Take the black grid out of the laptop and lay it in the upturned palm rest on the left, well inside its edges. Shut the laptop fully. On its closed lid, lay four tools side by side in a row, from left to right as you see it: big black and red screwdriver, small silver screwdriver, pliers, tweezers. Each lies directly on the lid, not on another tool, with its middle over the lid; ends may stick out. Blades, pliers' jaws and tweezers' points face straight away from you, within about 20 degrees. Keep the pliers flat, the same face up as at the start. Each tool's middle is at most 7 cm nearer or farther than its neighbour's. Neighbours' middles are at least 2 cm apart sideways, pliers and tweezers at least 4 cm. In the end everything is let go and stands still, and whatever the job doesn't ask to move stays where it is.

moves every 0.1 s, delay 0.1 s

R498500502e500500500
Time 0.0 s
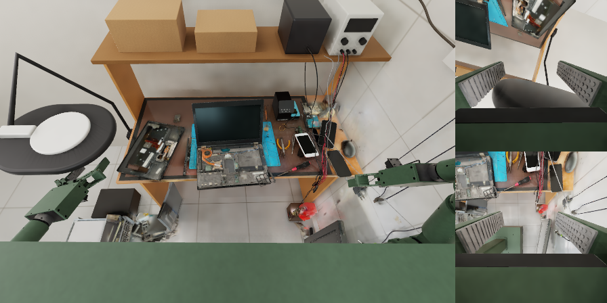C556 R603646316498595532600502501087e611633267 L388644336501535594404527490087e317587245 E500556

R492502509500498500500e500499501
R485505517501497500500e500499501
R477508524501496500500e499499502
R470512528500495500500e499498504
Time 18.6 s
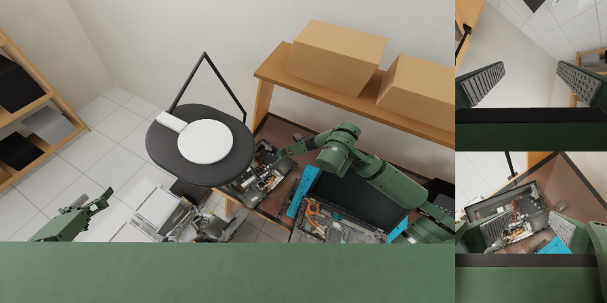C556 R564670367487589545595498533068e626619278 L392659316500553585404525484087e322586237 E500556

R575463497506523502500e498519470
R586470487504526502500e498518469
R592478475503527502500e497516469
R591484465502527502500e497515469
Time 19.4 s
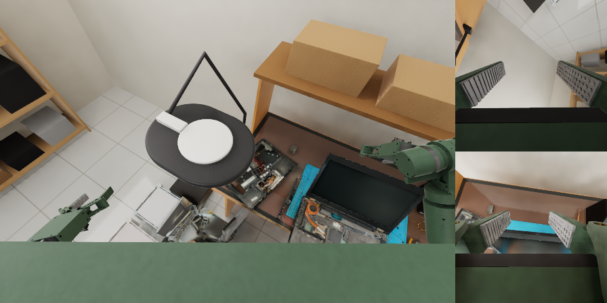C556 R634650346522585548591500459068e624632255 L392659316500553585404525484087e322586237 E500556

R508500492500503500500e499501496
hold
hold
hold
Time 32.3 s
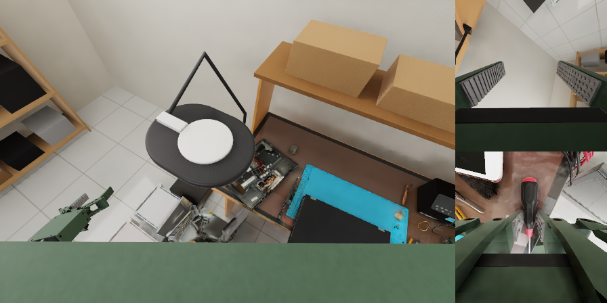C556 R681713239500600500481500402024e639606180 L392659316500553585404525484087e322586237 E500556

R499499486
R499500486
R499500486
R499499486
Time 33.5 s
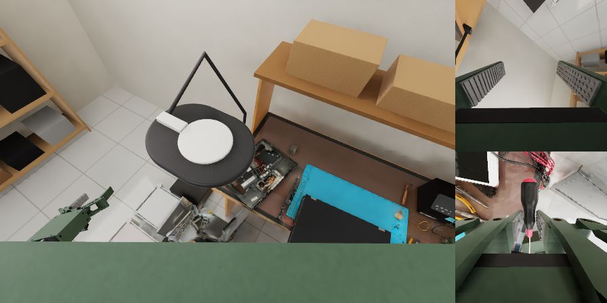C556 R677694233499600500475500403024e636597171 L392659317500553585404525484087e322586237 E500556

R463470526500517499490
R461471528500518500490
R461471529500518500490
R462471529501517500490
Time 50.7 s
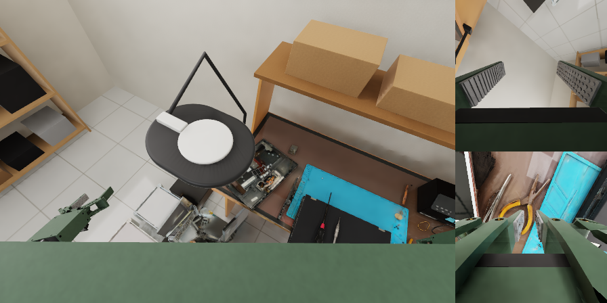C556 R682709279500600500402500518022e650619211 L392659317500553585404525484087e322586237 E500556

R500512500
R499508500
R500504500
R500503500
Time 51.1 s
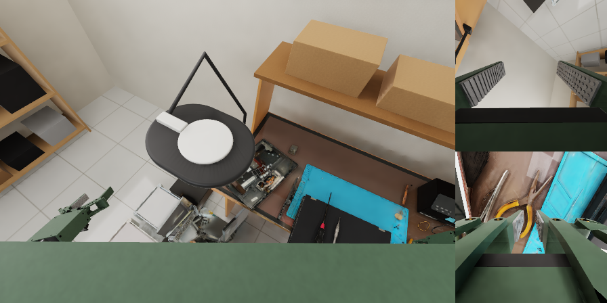C556 R682712279500600500402500518022e649620212 L392659317500553585404525484087e322586237 E500556

R500502500500500500478
R500500500500500500478
R501499500500500500488
R500499500500500500491
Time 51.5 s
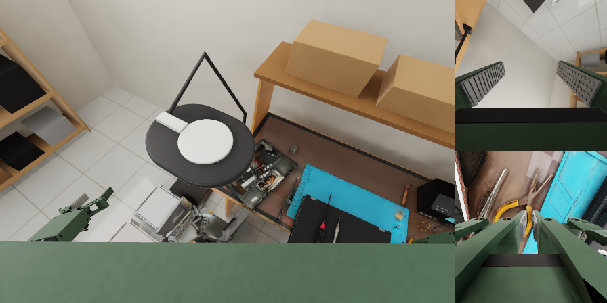C556 R682713279500600500402500518010e649620212 L392659317500553585404525484087e322586237 E500556

R500500500500500500491
R500500500500500500491
R500492500
R500485500
R495468500500496500491
R488453501500491500491
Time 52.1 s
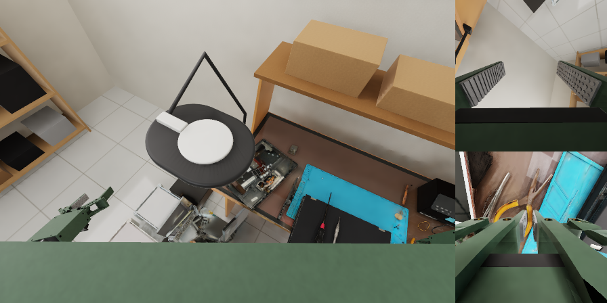C556 R681707279499600500401499516010e650619211 L392659317500553585404525484087e322586237 E500556

R475459502500486500491
R462467503500482500491
R477483501500466500491
R497497500501450500491
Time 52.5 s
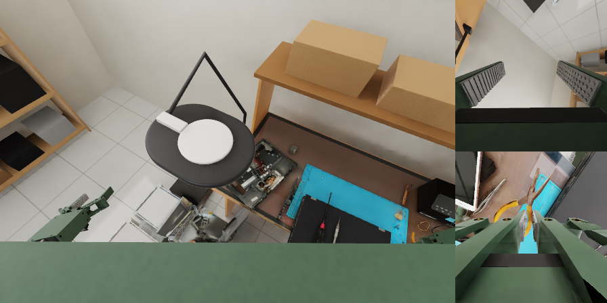C556 R670691280499600499401499487010e654614208 L392659316500553585404525484087e322586237 E500556

R502499498500448500491
R501499498499449499491
R501500499500449499491
R501500499500448500491
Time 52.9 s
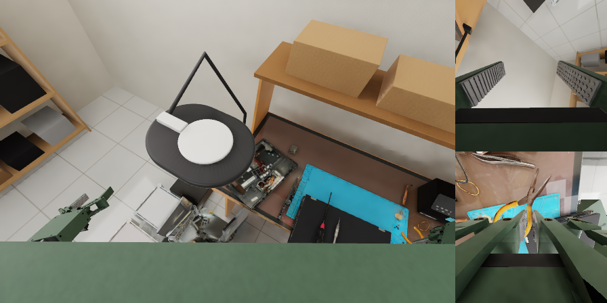C556 R669691280500600500442500418010e662603205 L392659317500553585404525484087e322586237 E500556

R501500498499449500491
R501500498499449499491
R502499499500448499491
R501499499500449500491
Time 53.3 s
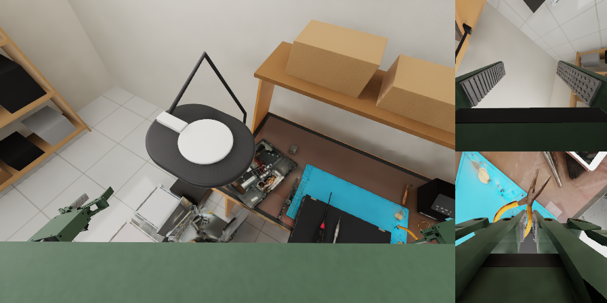C556 R669691279500600500522500403010e669593205 L392659317500553585404525484087e322586237 E500556

R501500498500473500491
R501500498499496500491
hold
hold
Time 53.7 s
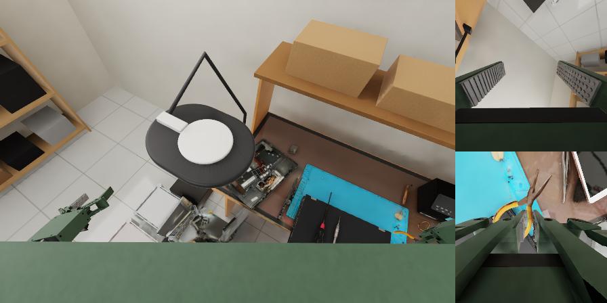C556 R669691279500600499554499416010e672587206 L392659317500553585404525484087e322586237 E500556

hold
hold
R495502500500496499491e499502500
R480507500499484499491e497507503
R462512499498471500491e495514507
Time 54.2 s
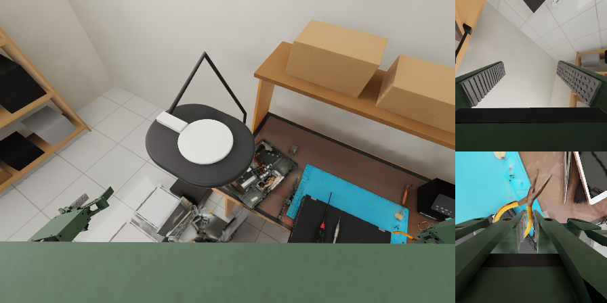C556 R667692279501600499560498420010e671589207 L392659317500553585404525484087e322586237 E500556

R449513501499462499491e493518510
R440511504500457499491e492520513
R438508505501457500491e492521515
R442503506502461501491e492518513
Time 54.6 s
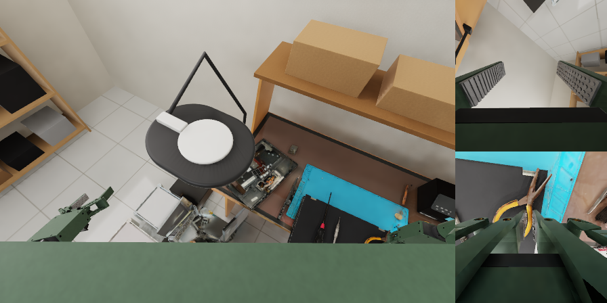C556 R644697279503600499595496469010e669596211 L392659317500553585404525484087e322586237 E500556

R453500505503469501491e493514511
R472499504503482500491e496508506
R490499500500494500491e498504503
R498500500
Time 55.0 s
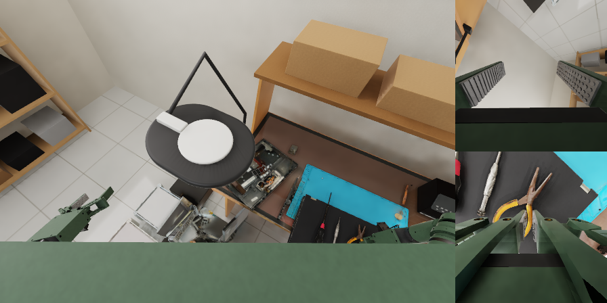C556 R627697281502600503600497507010e666601215 L392659317500553585404525484087e322586237 E500556

hold
hold
hold
R500506500
R500512500
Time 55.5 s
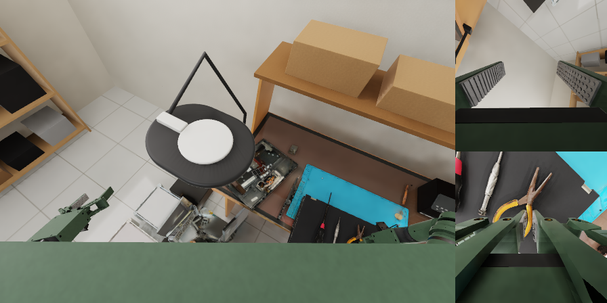C556 R627698281502600503600497508010e666602215 L392659317500553585404525484087e322586237 E500556

R500510500501500500491
R500505500
R500503499
R500502500500500500515
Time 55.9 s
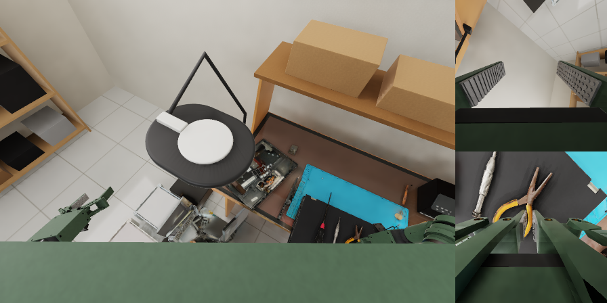C556 R627701281502600504600497508010e665603215 L392659317500553585404525484087e322586237 E500556

R500501500500500500515
R500500500500500500513
hold
hold
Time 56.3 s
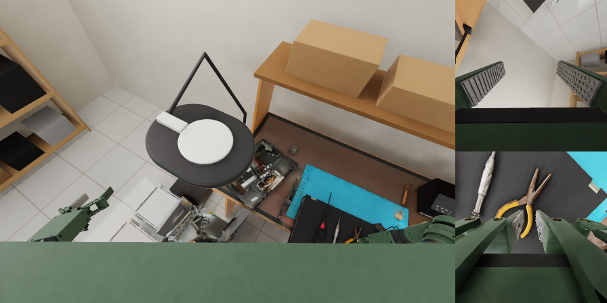C556 R627702281502600504600497508023e665603215 L392659317500553585404525484087e322586237 E500556

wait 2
R500489500
R500478500
R517471497500499500517
R534467494500497500517
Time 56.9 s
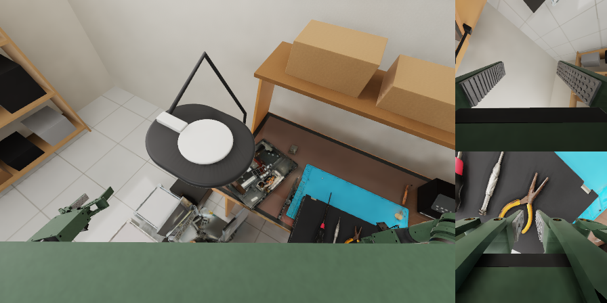C556 R628695281502600504600498508025e667600214 L392659316500553585404525484087e322586237 E500556

R523482496500498499512
R506497499
hold
hold
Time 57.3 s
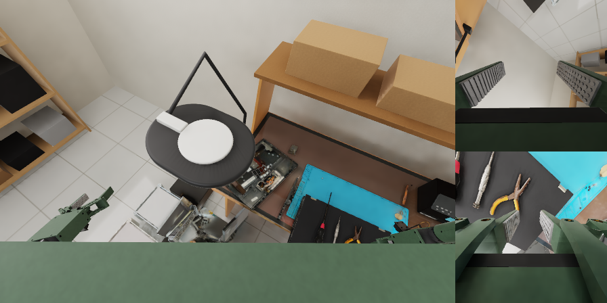C556 R636689279503600504599497510038e672591212 L392659317500553585404525484087e322586237 E500556

R506500502500502500500e500500499
R522503507500507499500e498502497
R542506512501514497500e496506495
R558507513501521497500e494508493
R568509507500526498500e492510492
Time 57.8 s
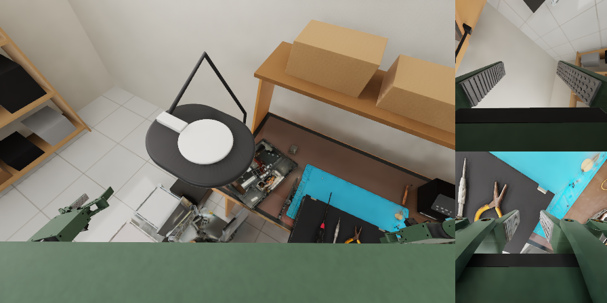C556 R650691283506600504600494494038e670593210 L392659317500553585404525484087e322586237 E500556

R572509498500529499500e491512490
R569510487500531501500e490512488
R562512477500531503500e489512488
R551513471500529504500e489511489
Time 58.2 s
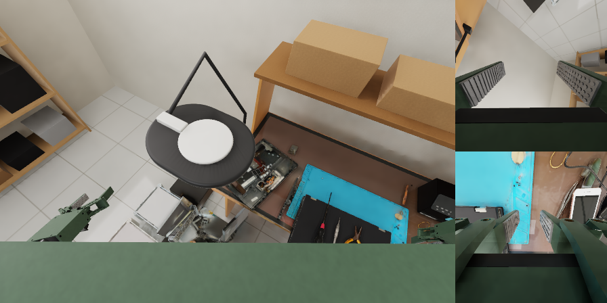C556 R681695280507600501586494450038e666597206 L392659317500553585404525484087e322586237 E500556

R537512470500525505500e490509490
R524510474501519505500e492507492
R512507484501510503500e495504495
R503503494500503501500e498501499
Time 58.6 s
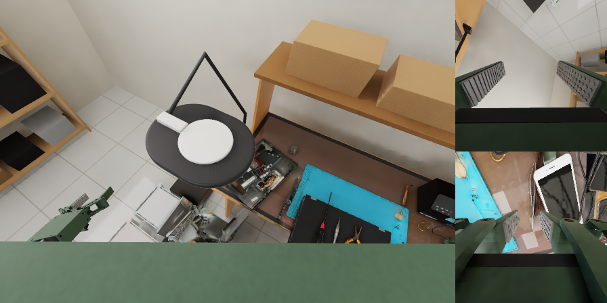C556 R695700269500600500565500424038e663601202 L392659317500553585404525484087e322586237 E500556

hold
hold
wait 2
R501504501500501500482
R502508502500501500482
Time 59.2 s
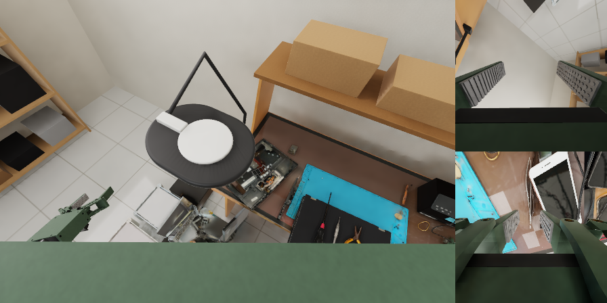C556 R696701268500600500564500423035e662602202 L392659317500553585404525484087e322586237 E500556

R501511502500500500489
R500513501
R500513500
R500513500e502499503
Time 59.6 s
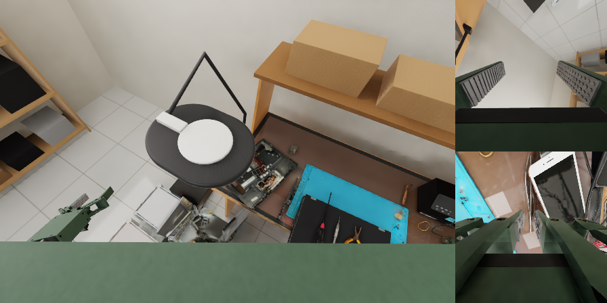C556 R696706269500600500564500423019e662604204 L392659317500553585404525484087e322586237 E500556

R500513500e503498503
R500513499
R500510500
R500506500
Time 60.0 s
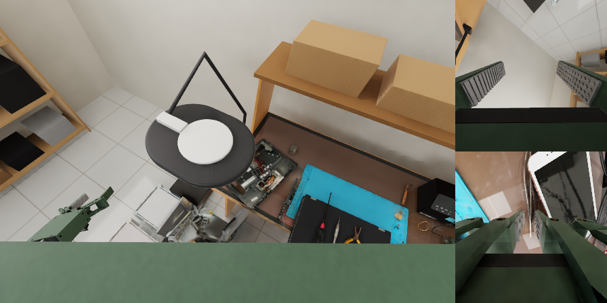C556 R696711269500600500564500423019e662604205 L392659317500553585404525484087e322586237 E500556

R500503500
R500501500500500500481
R500500500500500500481e504495501
R500500500500500500491e504495500
